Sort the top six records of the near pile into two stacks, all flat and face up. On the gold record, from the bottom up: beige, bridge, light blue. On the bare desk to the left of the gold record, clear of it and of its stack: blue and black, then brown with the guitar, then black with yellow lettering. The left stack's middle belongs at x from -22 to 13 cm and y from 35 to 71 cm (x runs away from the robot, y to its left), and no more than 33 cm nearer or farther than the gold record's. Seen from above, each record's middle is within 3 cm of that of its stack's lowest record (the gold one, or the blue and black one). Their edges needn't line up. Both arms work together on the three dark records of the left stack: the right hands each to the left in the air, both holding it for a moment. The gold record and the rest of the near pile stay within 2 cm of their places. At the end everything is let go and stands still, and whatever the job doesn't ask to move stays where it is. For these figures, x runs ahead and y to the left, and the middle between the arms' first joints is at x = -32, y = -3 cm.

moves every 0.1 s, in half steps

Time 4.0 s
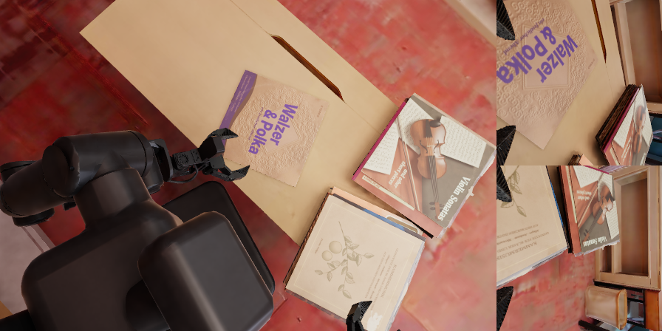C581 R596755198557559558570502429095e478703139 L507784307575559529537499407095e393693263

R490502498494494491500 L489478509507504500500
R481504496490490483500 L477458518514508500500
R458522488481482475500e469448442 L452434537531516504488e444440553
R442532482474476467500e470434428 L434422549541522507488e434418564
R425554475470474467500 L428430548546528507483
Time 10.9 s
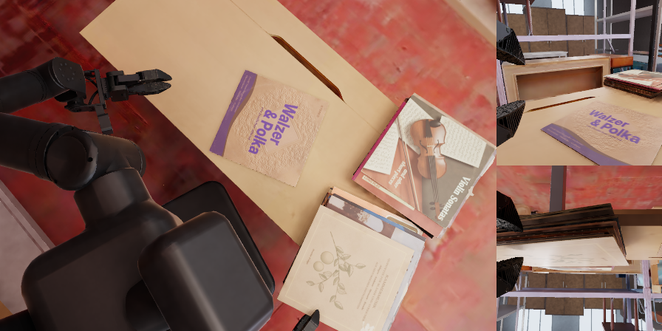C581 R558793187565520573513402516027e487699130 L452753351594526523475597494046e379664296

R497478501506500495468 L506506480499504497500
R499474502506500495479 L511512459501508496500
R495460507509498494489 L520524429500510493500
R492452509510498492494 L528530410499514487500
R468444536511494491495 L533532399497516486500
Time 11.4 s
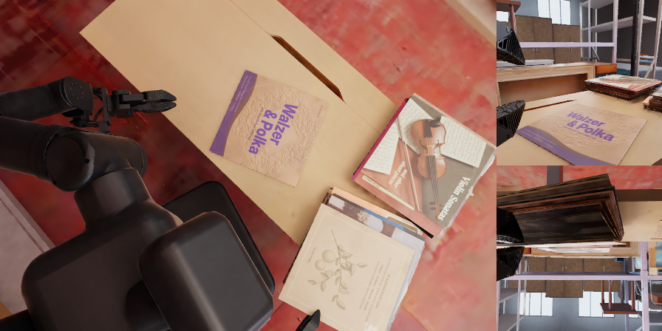C581 R557783190565511575506401509004e484697128 L456758335597519514481598497046e380669294

R447442563511492491500 L534532405501516488500
R432450587512488494500 L537532404501514488500
R431464593511488495500 L541532406498514489500
R433476597507488497498 L545530407498514489500
R435482601506486499498 L550528410501514488500
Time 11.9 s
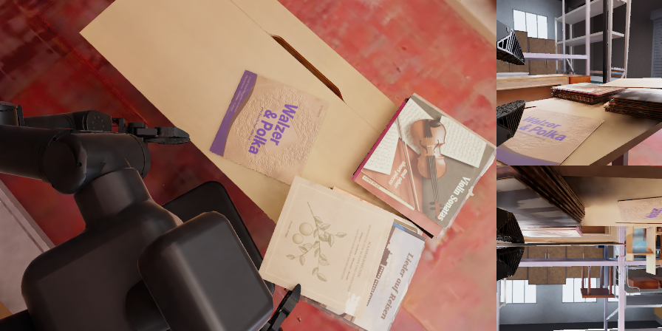C581 R541775211557503582501400503004e477696130 L466766311600510500490600499046e384680289

R438486603506486499498 L556526412501514488495
R441490605506486499498 L562526414498514489495
R448488610506484499498e508522527 L569522421500512490500
R451490612504484498498e515526527 L577520427500510490500
R461490602504484498498 L576514446499506494500
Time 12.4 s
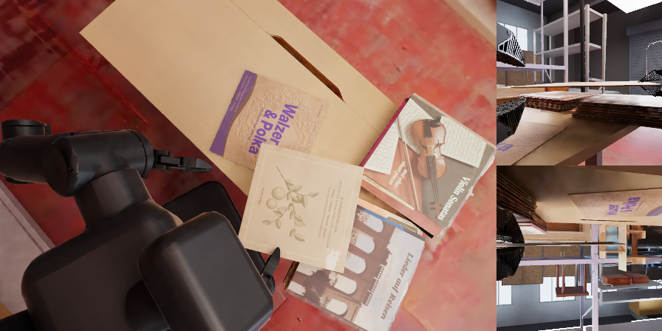C581 R527774236546502589501400502004e476700136 L482773290599502489498600500041e391691284

R469492590504486498498 L574510464499504497500
R483494563504490498498 L555500480
R489492548503492499498 L541498490
R496496527 L519498496
R498492513e513504499 L508498498
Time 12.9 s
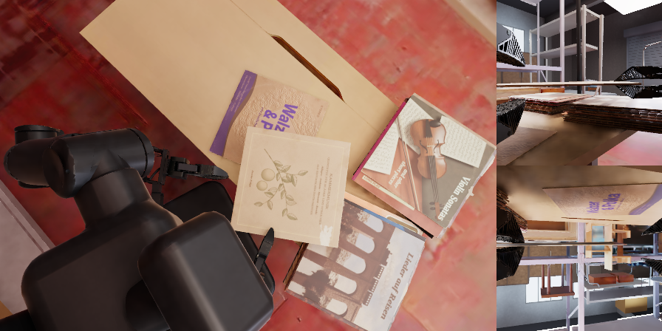C581 R523774248540502592500400502004e478703141 L492773286599500488499600500041e394695282

R498492506e511502498
R497494505
R499494504
R501494506
R499494504
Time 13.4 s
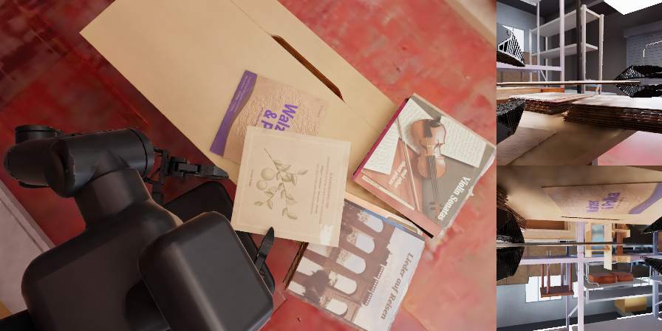C581 R523774248540501592500400501004e479704140 L492773286599501488499600500041e394695282

R498496503
hold
hold
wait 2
L526500498498504499495
L551500496498508499495
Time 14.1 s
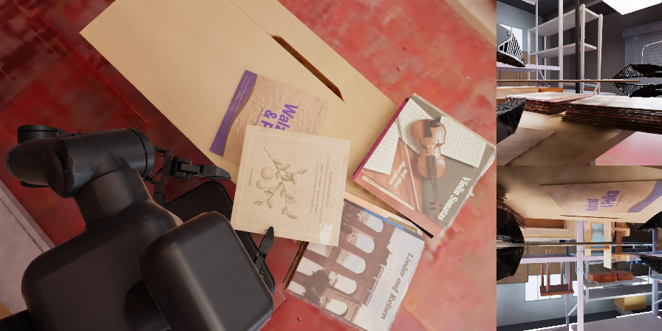C581 R523773248539501592500400501004e479704140 L494774286599501487499600499040e395696283

L560498498501506498484
L554496496501502498486
L538498495498500499476
L525498495498500499482
L511500498500500500478
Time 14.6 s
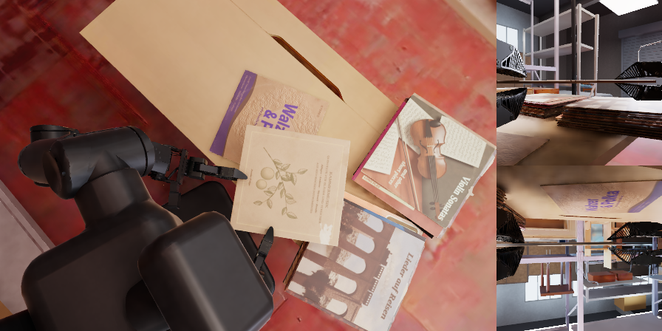C581 R523773248539501592500400501004e479704140 L506773285599500484500600499010e400700284

L503498499500500500486
L500500500500500500494
hold
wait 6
R499500497500500500518
R498500496500500500518
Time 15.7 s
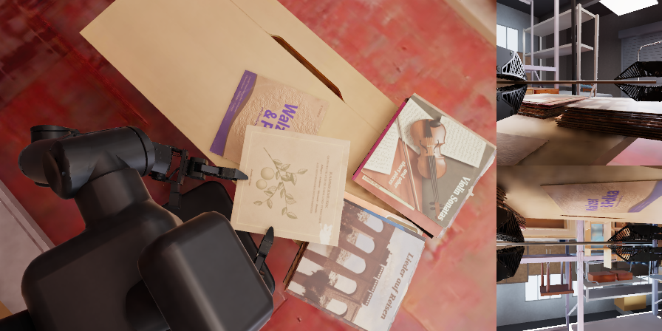C581 R523773248539500592500400500010e479703140 L506774284599500484500600499004e400699284

R485500465500500500532 L487498523
R473502433500500500524 L475492546500496500497
R493510398496510502519 L464498587501486503497
R516510382494520501509 L458502610499482504497
R535512379493520503510 L462508625502478508497
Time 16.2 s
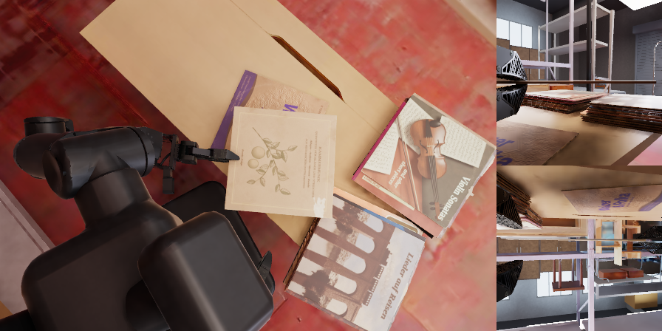C581 R523772229547500588500400500041e477698132 L499774303600503494497600499004e398697288

R543516382492518504508e514470456 L470510628502474511497
R555518385493516503513e524476458 L479516612501474516497
R555522389492512504510 L482520600501476520497
R561532391488512506515 L490518566499484519497
R566538395487514505511 L498514542500490517497
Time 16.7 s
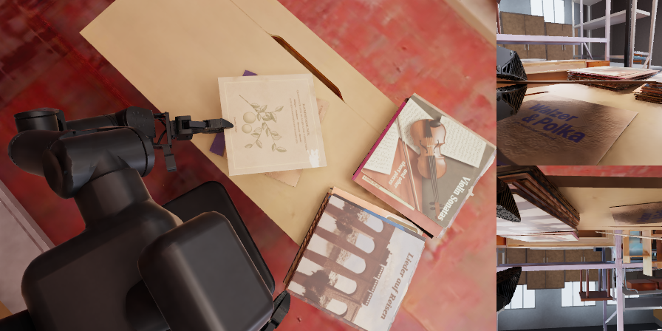C581 R537777202558507581505400505059e481693124 L494781326597521513480598497004e396694291

R569550404484512509519 L502510518499496512497
R574560415483512510515 L503504507499498509497
R581574439480510511523
R582586462480508515517 L502492501
R577572495485506511517 L502494504
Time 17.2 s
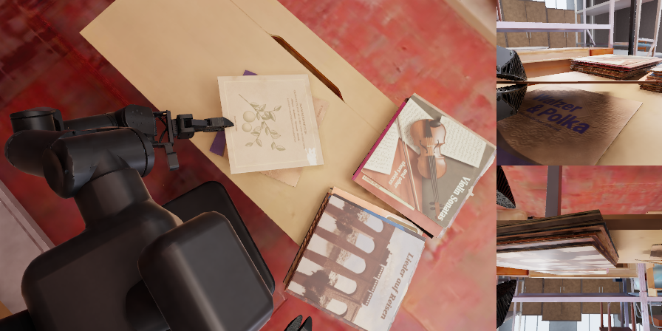C581 R552793187563524574517403518084e489696125 L494782327595527514474596496004e395693291

R568558521487504508510 L502494504
R546538532492502504506 L502494504
R535518527 L502494504
R516510511 L501496503
R508504503
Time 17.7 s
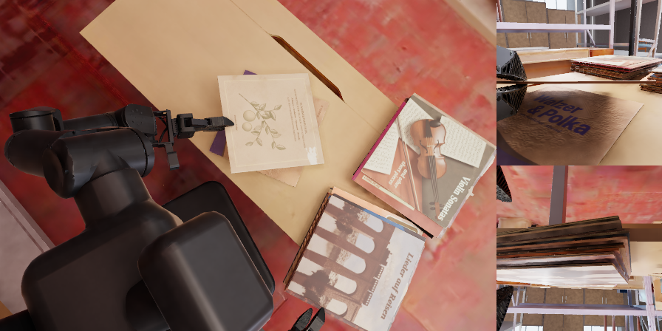C581 R563801192563530571519405523095e495701131 L494782328595526515474596496004e395693291

R499506497
R499504497
R499504497
R501504496
R501502496
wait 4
R518506520 L500518500
R538514541 L500534500
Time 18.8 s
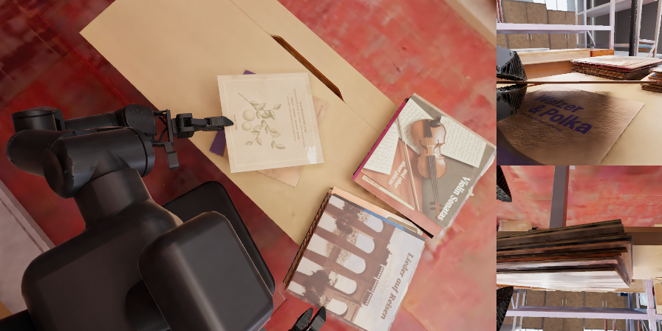C581 R565803193563531571520405524095e496702132 L494784328595526515474597496004e396694291

R544512552 L502538497
R541510550 L505532496
R526512533 L501536498498500510514
R514512519 L498542499497500522509
R503512507 L495542497497502529516
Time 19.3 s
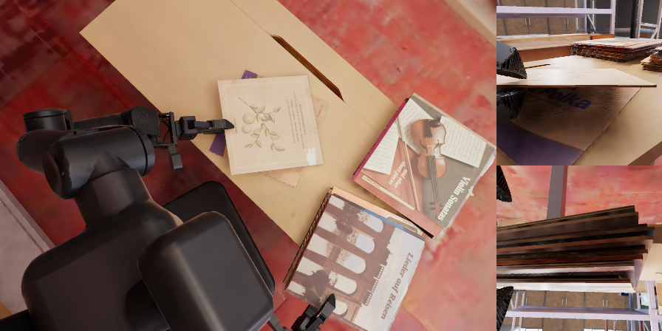C581 R572806201564531571520405524095e501707139 L494792328593534515467594495011e399697292

R499512504 L493538495496500531511
R492516497 L492534497496500531515
R485520490 L489532495496500531510
R478520482 L485524497496500531510
R471518475495500507500 L483516496495502528506
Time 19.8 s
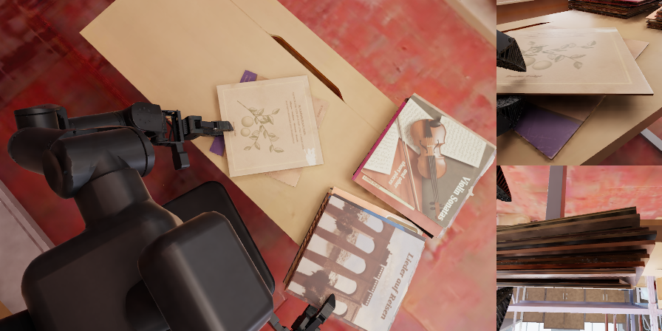C581 R573806201564527572518404521095e502708141 L492801328579560513441580491029e396694292

R467518470495498507500 L478506497497502518505
R466520469494498505500 L471500497500500510500
R467520467495500504500 L457500492500500507500
R466518469495500504500 L452498491
R466518469494500505500 L467502494
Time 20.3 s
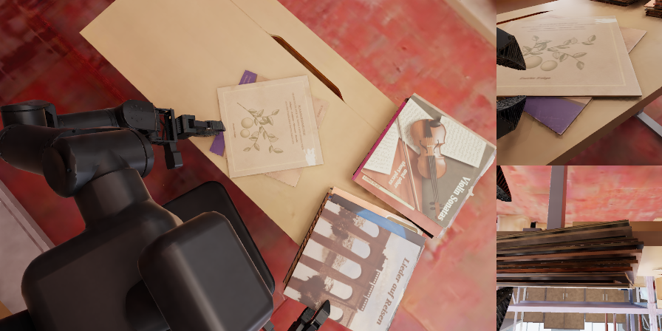C581 R568806196564528572518404521095e501707139 L484801327574566512434575490033e392689293

R466520469494500505500 L485506494
R465518466495500504500 L495504497
R465518466495498504500 L497504498
R467518467494498505500 L497504498
R466520469495500507500 L497502498
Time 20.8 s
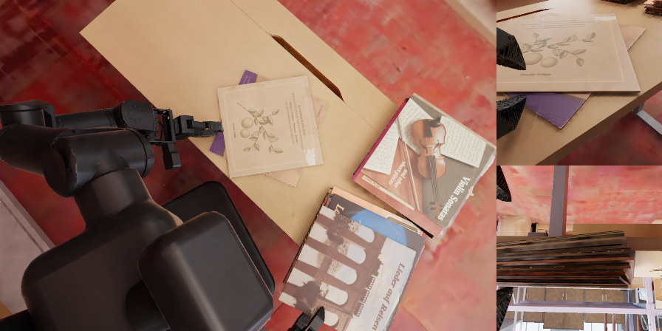C581 R564806192564528572518404521095e499706137 L483801326574567511434574490033e391689293

R466520469495500507500
R466518469495500507500
R471518475494500505500
R481512485495500504500
R489502495
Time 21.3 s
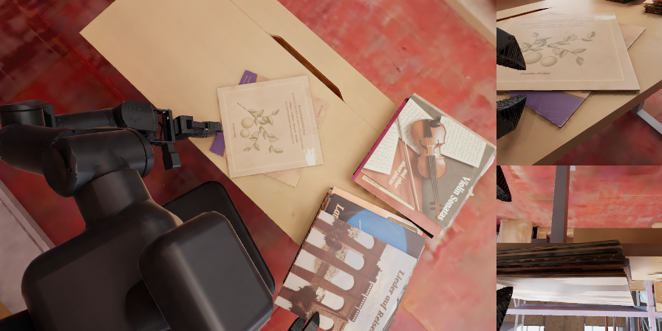C581 R561807188564530571519405523095e497705136 L483801326573567511434574490033e391689293

R496496499
R496494502
R498492503
R499492504
R503494499
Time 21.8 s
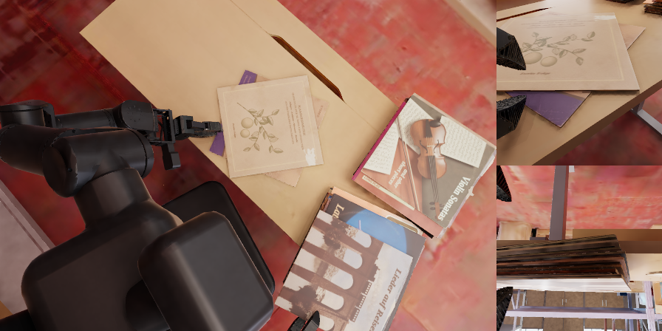C581 R560805189563531571520405524095e496703133 L483801326573567511434574490033e391688293

hold
hold
hold
hold
R492484490501500498480 L496490499501500496500
R484470481504500498480 L491478499500500493500
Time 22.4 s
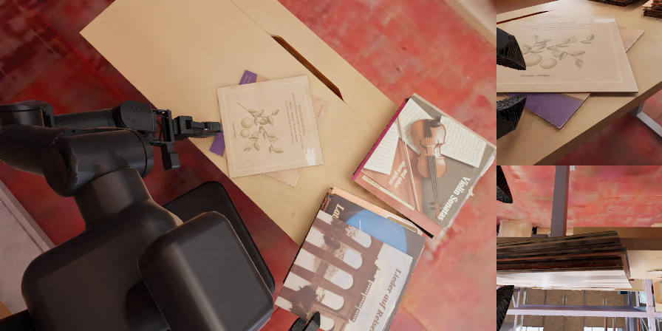C581 R560803188564530571520405523088e495702131 L482800326575565511435576490033e390687292

R483468483504500498463 L480462494501502488500
R488472489505500496472 L477450491503504482500
R495472494507500493463 L471452482501506481500
R498474496507500493474 L473456476501506481500
R498476499507500493464 L475460473501506481500
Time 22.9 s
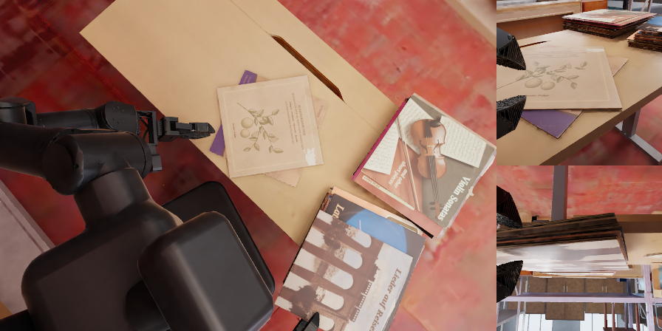C581 R558796186565523573515403517037e492699128 L478787321585551509449586494033e385681292

R500474500507500493474 L478464468499508480500
R500474500507498493468 L480470466501508481505
R500474500507498493478 L483474464501508481505
R495462507507498493489 L487478459499508480500
R489452512509498494493 L490482459499508480500
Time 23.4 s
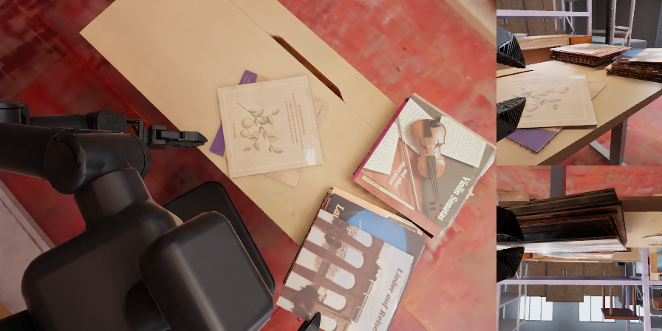C581 R558787187566513574508401510005e491697126 L474779312594534501466594498038e384679290

R465442539510494492495 L496484456498508482500
R443442565511492491500 L502484455499508480500
R431450589512490494500 L506486453499508480500
R431462596511488495500 L510488451499508480500
R433474600508486496498 L518490449501508481500
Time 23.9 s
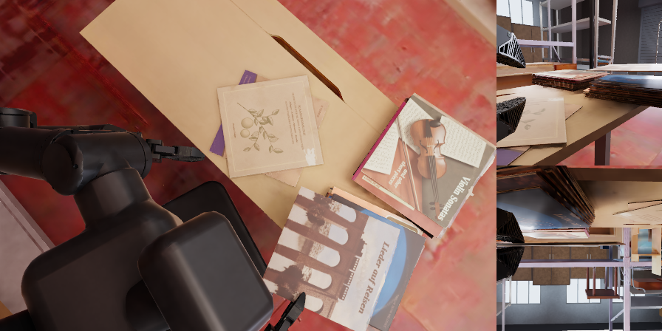C581 R544776205559504581501400503004e484695126 L475775299598516493484599500038e386684288

R435480604507486497498 L524492451501508481500
R439484606506486499498 L533494452500508483500
R444486609506486499498 L540496457499506484500
R449488613504486498498 L548496463500504486500
R452488615504484498498 L552498468501504488500
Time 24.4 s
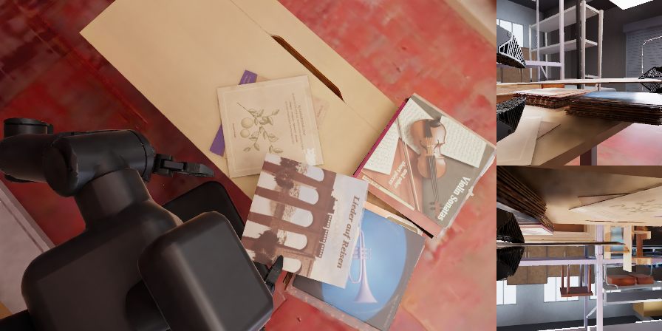C581 R529775231548502588501400502004e480699133 L483774287599503487497600500038e391691285

R463488603506486499498 L549498478500504493500
R473490591504488498498 L545498488
R483494566503490499498 L535498495
R489492548503492499498e517514514 L527496497
R495494525 L514498500
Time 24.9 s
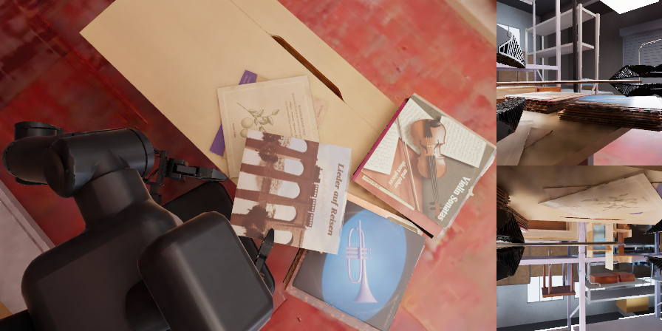C581 R523774247540501592500400501004e481704139 L491773284599501486499600500038e394694284

R498494510 L507498500
R501496503
R501496503
R501496503
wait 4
L527502497498504499500
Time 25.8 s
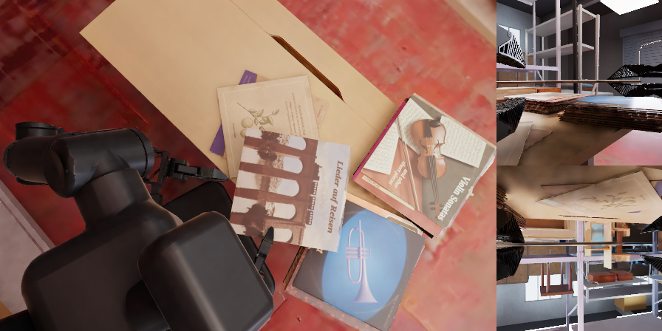C581 R523773248539501592500400501004e482704139 L493774284599501485499600500038e395695284

L555504494498508499500
L565498494499504497486
L558496494501502498486
L539498493498500499475
L526496498499500497482
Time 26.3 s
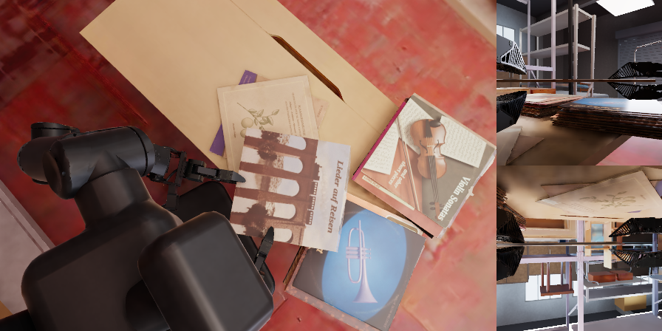C581 R523773248539501592500400501004e482704139 L505774282598500483500600499018e399699285

L511500498500500500478
L503500499502500501486
L500500500500500500493
hold
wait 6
R498500499500500500518
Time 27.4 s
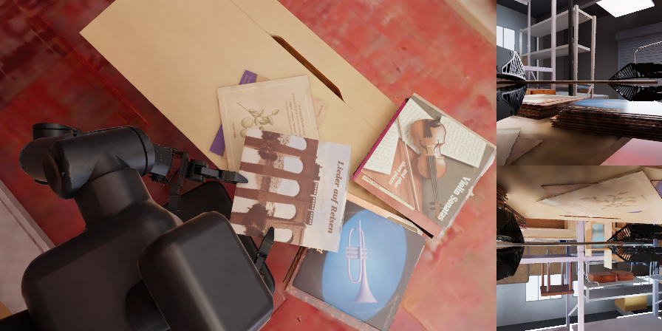C581 R523773248540501592500400501005e482704139 L506774282598499483500600499004e400699285

R497500498500500500517
R485502465500500500532 L487498523502498501497
R472504435499500502523 L475492546500496500497
R491512397496510502519 L465496593502486501497
R518514379493520503509 L463494616501480503497
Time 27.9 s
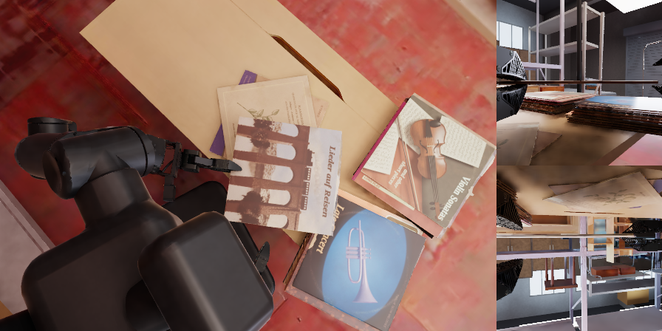C581 R521771235543498590500400498039e481700133 L500774294599502489498600499004e398697288

R538520375491522503511 L467500628502476508497
R544522380491518503508 L473504630502474511497
R555528382489516505513 L480508617503474514497
R556534383488516506509 L485512609500476517497
R563540388487514505515 L492512575500482517497
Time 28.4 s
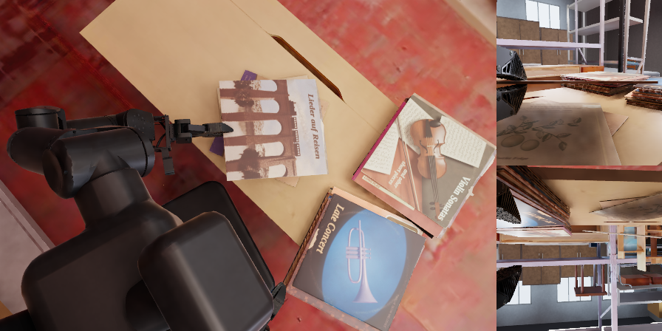C581 R534775207556504583503400503054e482694125 L494779324598517511483598497004e396694292

R565546392485514507512 L500510546500488517497
R571558401483514510519 L503506517499494512497
R573566412480512511515 L505500506498498506497
R580580437479510512522 L506496502
R584590456478510514516 L506490502
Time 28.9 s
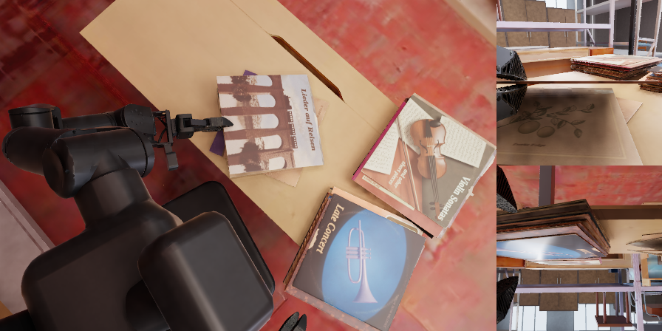C581 R548789189562519576513402514077e488694123 L494782328595527514473596495004e394692292

R578578493480508511517 L505490503
R567564520484504509511 L505492503
R547540527493502507507 L505492503
R537524521 L505492503
R517514507 L505492503
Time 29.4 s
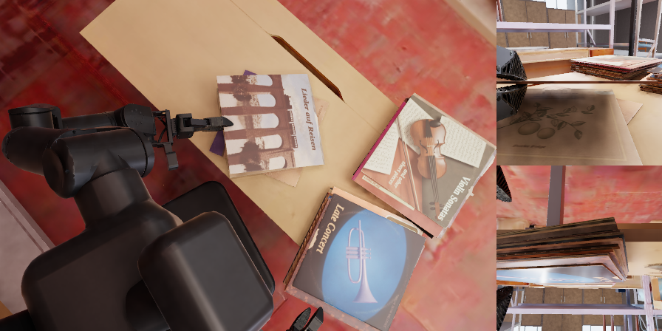C581 R563802193563529572520404522095e496701131 L494781328595527515474596495004e394692292

R507510497 L504494501
R501510491 L503496499
R501510491
R501508491
R498508492
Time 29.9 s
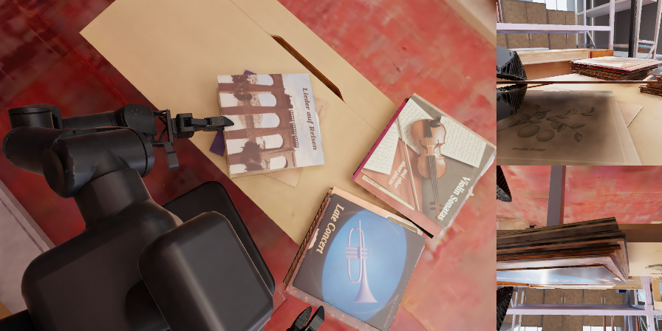C581 R563802193563530572520405522095e497702131 L494781328595526514474597496004e394692292

R500506493
R502504494
R501502496
hold
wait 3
R521506522 L500514500
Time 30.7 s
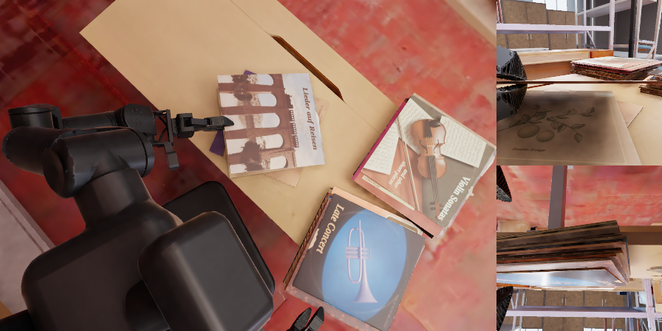C581 R563803193563531571521405523095e497702132 L494781328595526515475597496004e394692292

R540510545 L500526500
R546506554 L501530498
R539506549 L504526498
R535510544 L503528499
R523512533 L499536497499500512514
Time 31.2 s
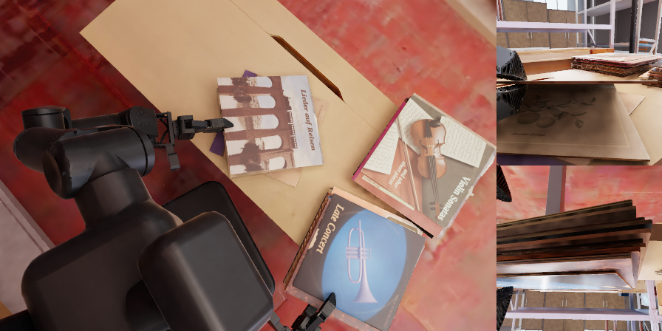C581 R573806202563531571521405523095e502706138 L494788328595527515473596496005e398696293

R512512521 L498542496497500525509
R503514509 L495540497494502530516
R498512506 L492538497496502531511
R492516497 L491534499496502531515
R485518490 L489532495496500531510
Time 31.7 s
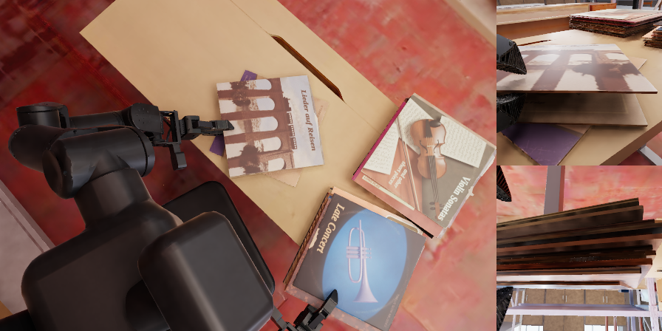C581 R574807204564529571519404521095e504708143 L493798328584553513448585492025e396694294

R476518481 L485524497497500529510
R471518475495500504500 L485516494495502528506
R466518469495498504500 L476508496496502519505
R466518469495498504500 L472500495500500510500
R466518469495498504500 L459500493500500507500
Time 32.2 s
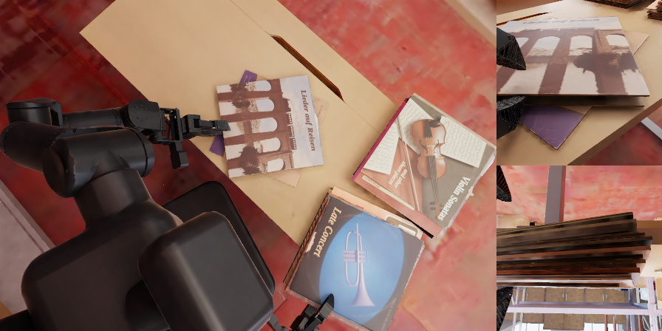C581 R571807201564528572518404521095e503708142 L488801327574566512435575490033e393690295

R466518469494500505500 L454498490
R464518468494500505500 L467500494
R464518468495500504500 L482506495
R467518467495498504500 L494504498
R466518469495498504500 L497504498
